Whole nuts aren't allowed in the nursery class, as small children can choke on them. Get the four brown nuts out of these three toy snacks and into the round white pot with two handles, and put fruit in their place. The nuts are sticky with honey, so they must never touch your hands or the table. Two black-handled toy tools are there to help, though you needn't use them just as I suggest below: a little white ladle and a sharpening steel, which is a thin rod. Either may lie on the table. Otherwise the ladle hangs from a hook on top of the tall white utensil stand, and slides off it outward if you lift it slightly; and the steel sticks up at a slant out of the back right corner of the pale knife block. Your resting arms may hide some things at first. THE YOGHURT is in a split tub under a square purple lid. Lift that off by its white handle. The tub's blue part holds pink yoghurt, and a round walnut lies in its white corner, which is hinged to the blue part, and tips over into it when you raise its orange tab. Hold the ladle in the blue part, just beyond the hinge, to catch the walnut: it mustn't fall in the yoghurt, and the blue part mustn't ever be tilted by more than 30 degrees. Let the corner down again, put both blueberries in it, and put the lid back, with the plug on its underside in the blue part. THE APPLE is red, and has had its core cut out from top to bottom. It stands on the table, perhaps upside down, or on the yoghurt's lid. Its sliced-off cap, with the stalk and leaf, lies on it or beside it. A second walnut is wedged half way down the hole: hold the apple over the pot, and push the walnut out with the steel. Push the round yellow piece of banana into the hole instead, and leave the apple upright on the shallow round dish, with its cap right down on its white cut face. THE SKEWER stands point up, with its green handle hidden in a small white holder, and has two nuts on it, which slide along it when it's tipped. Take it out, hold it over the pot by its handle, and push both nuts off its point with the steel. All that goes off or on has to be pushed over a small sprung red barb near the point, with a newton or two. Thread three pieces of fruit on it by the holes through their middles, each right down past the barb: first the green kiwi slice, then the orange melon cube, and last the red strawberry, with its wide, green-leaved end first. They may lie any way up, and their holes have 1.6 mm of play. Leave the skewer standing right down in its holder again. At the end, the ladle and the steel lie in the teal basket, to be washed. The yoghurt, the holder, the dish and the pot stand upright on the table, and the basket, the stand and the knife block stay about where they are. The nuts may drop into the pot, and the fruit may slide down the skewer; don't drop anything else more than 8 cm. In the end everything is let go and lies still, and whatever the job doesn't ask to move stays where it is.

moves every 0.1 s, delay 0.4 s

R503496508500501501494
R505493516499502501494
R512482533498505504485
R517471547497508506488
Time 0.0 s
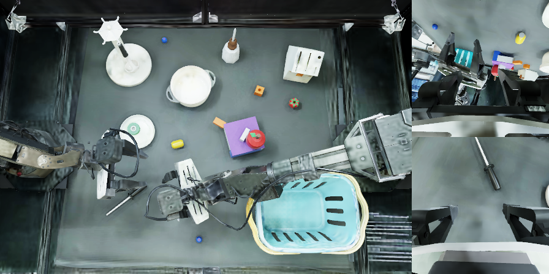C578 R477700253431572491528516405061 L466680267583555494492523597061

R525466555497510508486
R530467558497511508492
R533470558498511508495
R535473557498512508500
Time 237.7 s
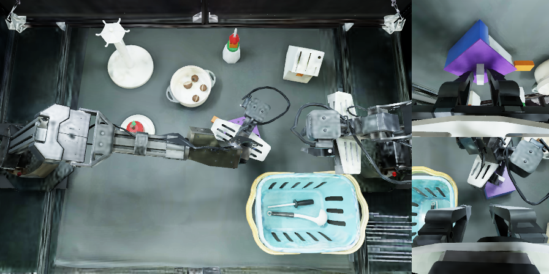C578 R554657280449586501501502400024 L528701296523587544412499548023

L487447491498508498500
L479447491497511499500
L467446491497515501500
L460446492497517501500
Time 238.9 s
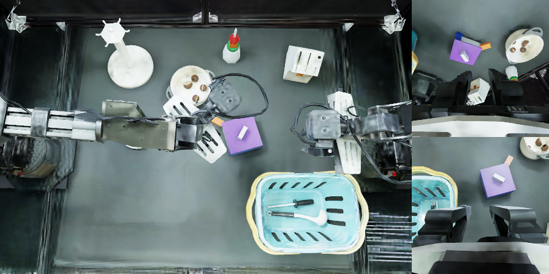C578 R554657280449586501501502400024 L501663291532591528438497578027

L435495490499521497500
L434501489500522497500
L439509487500521496500
L443514487500520496500
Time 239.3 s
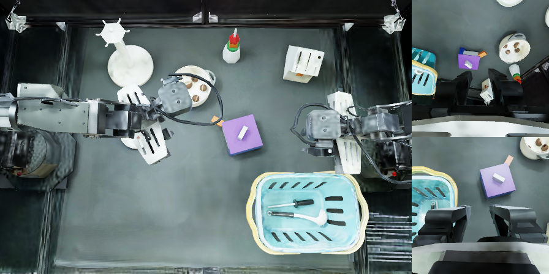C578 R554657280449586501501502400024 L479653288539590517461500592027

L458516489500516497500
L471515492500511499500
L486513495499506501500
L496510497499502502500
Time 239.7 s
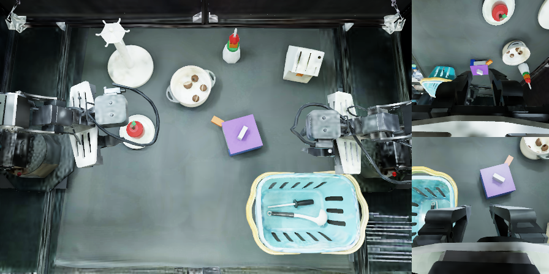C578 R554657280449586501501502400024 L456652284548588506487500599027

L500508498
L501508498
L501508498
L502508498
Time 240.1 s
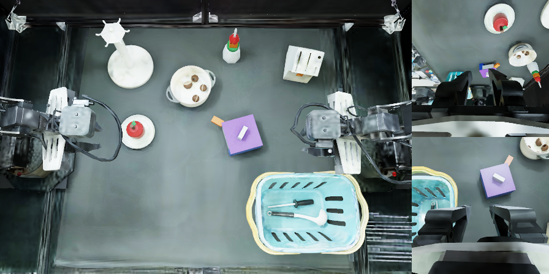C578 R554657280449586501501502400024 L446654282551586501500499600027

L502505498
L502503498
L500503499
hold
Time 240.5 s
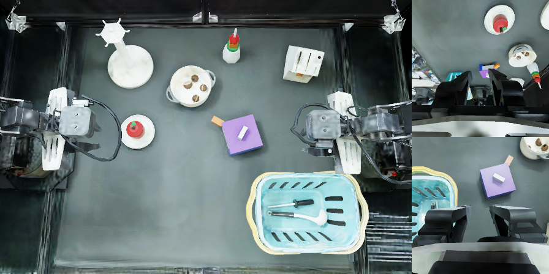C578 R554657280449586501501502400024 L446654282551586501500499600027

hold
hold
hold
hold
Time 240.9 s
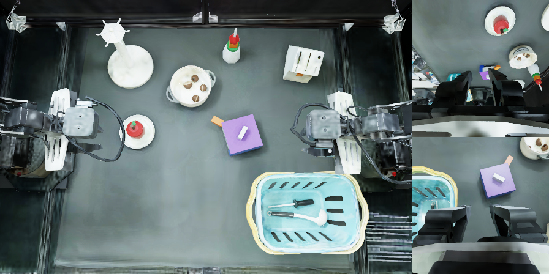C578 R554657280449586501501502400024 L446656282550587500499500600027

hold
hold
hold
hold
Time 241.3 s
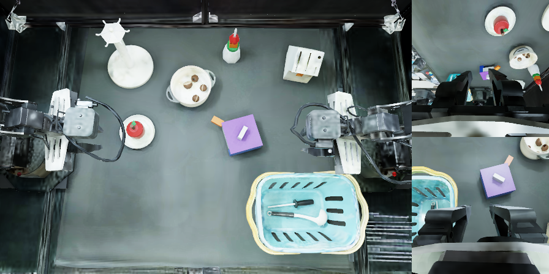C578 R554657280449586501501502400024 L446656282550587500499500600027

hold
hold
hold
hold
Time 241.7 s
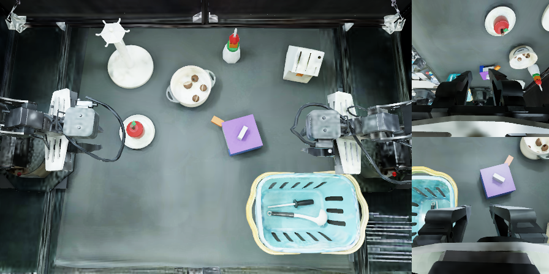C578 R554657280449586501501502400024 L446656282550587500499500600027

hold
hold
hold
hold
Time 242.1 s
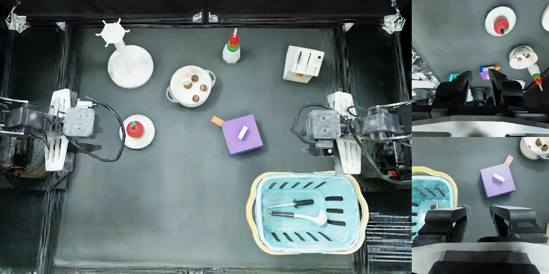C578 R554657280449586501501502400024 L446656281550587500499500600027

done
